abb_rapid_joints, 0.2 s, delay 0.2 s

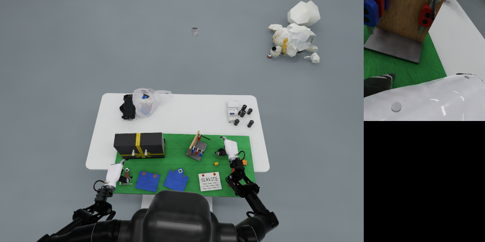R joints 18 -31 51 80 -103 -10 -19, 498 -243 113, 44 71 -55, 90 -29 34, 91, tips -57 91 190, -57 196 199, -63 120 151, -83 124 141, -103 129 132. L joints 19 54 -52 -116 107 34 23, 315 281 163, 40 -65 -64, 92 27 29, 91, tips 33 88 185, 33 209 191, 43 126 146, 64 131 139, 85 135 132. Camera 34 -18 1286, 47 1 -88, 4 -100 1
T_ROB_R: MoveAbsJ [18.2,-31.4,51.3,79.6,-103.5,-9.8,-18.8], vmax, fine, tool0;
T_ROB_R: g_MoveTo 91.3;
T_ROB_R: Set_thumb [-57.0,90.8,190.1];
T_ROB_R: Set_index [-56.5,195.8,198.7];
T_ROB_R: Set_middle [-63.1,119.7,150.6];
T_ROB_R: Set_ring [-83.2,124.5,140.8];
T_ROB_R: Set_little [-103.4,129.3,131.8];
T_ROB_L: MoveAbsJ [18.5,53.8,-52.5,-115.9,107.2,33.9,23.4], vmax, fine, tool0;
T_ROB_L: g_MoveTo 91.0;
T_ROB_L: Set_thumb [33.1,88.4,184.9];
T_ROB_L: Set_index [33.3,208.7,190.6];
T_ROB_L: Set_middle [42.9,126.4,146.4];
T_ROB_L: Set_ring [64.4,131.3,139.4];
T_ROB_L: Set_little [85.4,134.8,132.2];

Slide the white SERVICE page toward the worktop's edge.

T_ROB_R: MoveAbsJ [11.6,-49.1,46.1,92.2,-107.4,-1.6,-4.2], vmax, fine, tool0;
T_ROB_R: g_MoveTo 83.5;
T_ROB_R: Set_thumb [-57.1,91.9,190.1];
T_ROB_R: Set_index [-57.5,193.2,199.8];
